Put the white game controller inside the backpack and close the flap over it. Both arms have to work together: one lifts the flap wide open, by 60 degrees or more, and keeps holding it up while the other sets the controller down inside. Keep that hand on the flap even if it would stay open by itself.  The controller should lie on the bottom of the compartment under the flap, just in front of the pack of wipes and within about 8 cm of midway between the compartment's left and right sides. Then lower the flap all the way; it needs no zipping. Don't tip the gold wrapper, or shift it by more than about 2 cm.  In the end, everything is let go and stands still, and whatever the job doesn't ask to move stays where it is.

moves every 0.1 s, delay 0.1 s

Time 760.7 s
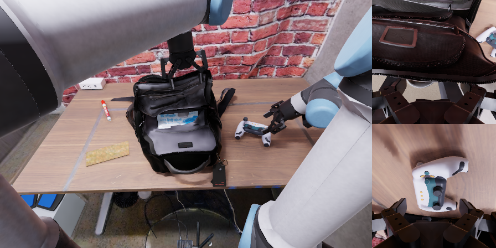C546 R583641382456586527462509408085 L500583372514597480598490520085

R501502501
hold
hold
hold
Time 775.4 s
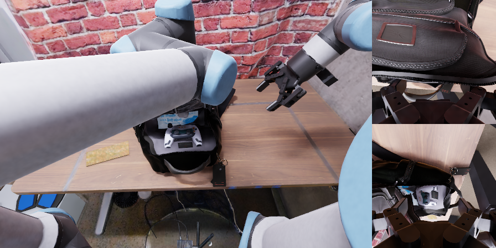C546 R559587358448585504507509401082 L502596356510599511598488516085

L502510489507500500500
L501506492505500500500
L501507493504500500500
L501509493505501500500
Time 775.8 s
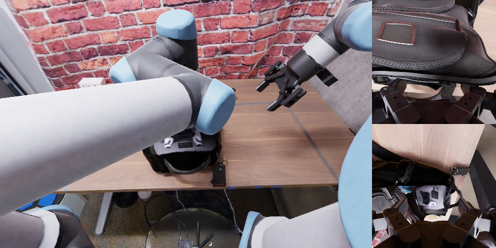C546 R559587358448585504507509401082 L503600353510598518598487515085

L502512491506501500500
L502512491507501501500
L502512491506500501500
L501513491506500501500
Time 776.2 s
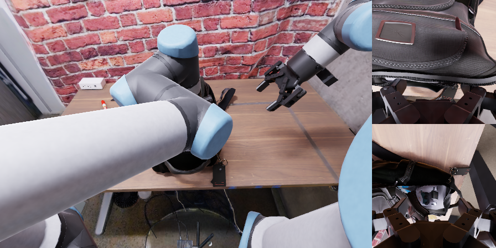C546 R559587358448585504507509401082 L503605350509596525598487513085

L501510492505500500500
L501511493505500500500
L502512493505500500500
L501514493505500500500
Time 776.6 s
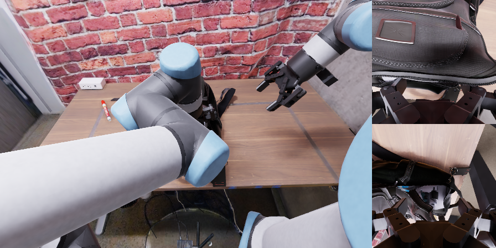C546 R559587358448585504507509401082 L503609348509595531598487513085

L501514494505501500500
L501514494505501500500
L502514494506501501500
L501513494505500501500
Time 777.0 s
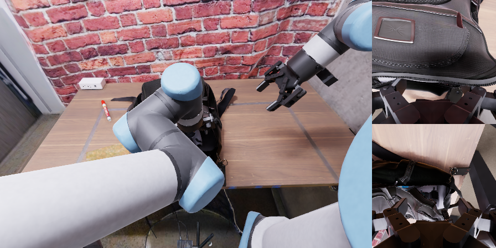C546 R559587358448585504507509401082 L504615346508593536598487511085

L501513495505500501500
L501514496504500500500
L501516496504501501500
L501516497504501501500
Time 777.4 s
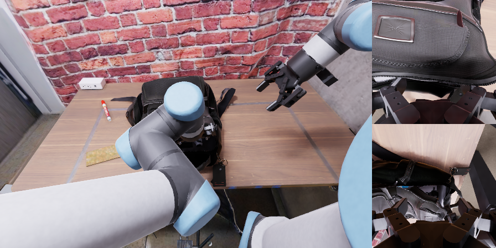C546 R559587358448585504507509401082 L504620344508591541599487510085

L501516497504501501500
L501516497504501501500
L501515497504501501500
L501515497504501501500
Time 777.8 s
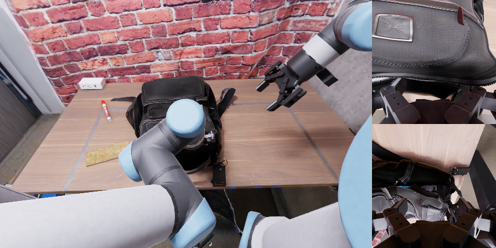C546 R559587358448585504507509401082 L504626343507589546599488508085

L500516498504500501500
L500517499504500501500
L500517499504500501500
L501517499504501501500
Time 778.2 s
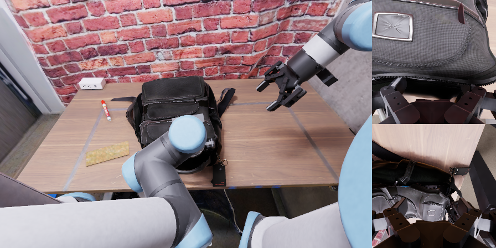C546 R559587358448585504507509401082 L504631343506586550599489508085

L500516499504501502500
L500516500504501502500
L500510496
L501504491
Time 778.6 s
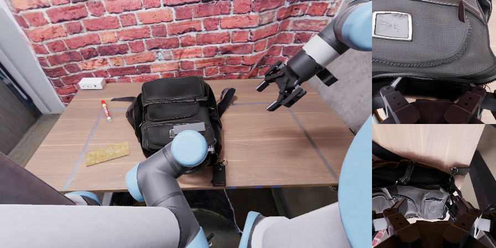C546 R559587358448585504507509401082 L504637343505584554599490506085

L501499488
L501498488
L500496489
L500493489
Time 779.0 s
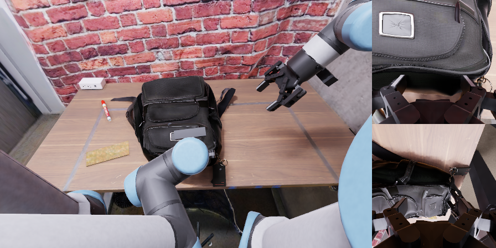C546 R559587358448585504507509401082 L505636339505584554599491506085

L498484488
L497476487
L493461487
L489450487
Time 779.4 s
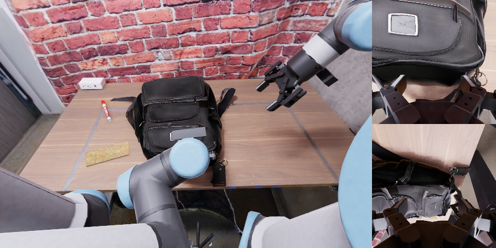C546 R559587358448585504507509401082 L503629334504584554599491506085

L483443488
L479444488
L486465493
L495484497
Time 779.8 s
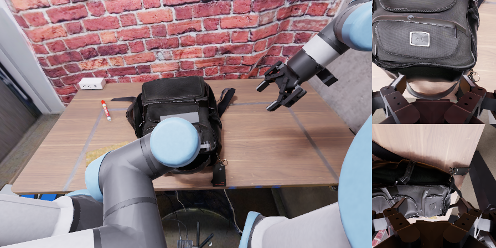C546 R559587358448585504507509401082 L497610330504584554599491506085

hold
hold
hold
hold
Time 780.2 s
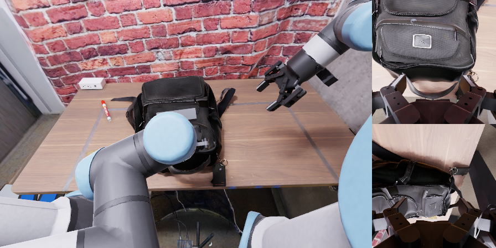C546 R559587358448585504507509401082 L497611330505584554599491506085

hold
hold
hold
hold
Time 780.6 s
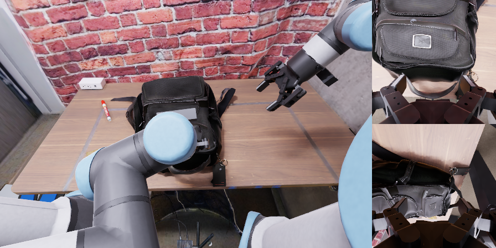C546 R559587358448585504507509401082 L497610330505584554599491506085

hold
hold
hold
hold
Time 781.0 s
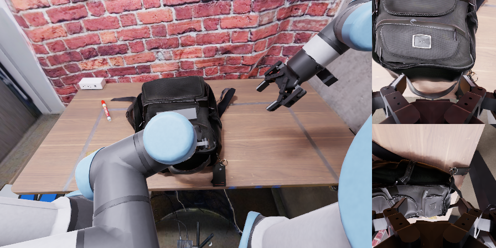C546 R559587358448585504507509401082 L497610330505584554599491506085

hold
hold
hold
hold
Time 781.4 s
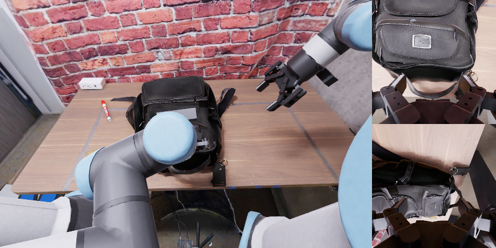C546 R559587358448585504507509401082 L497610330505584554599490506085

done
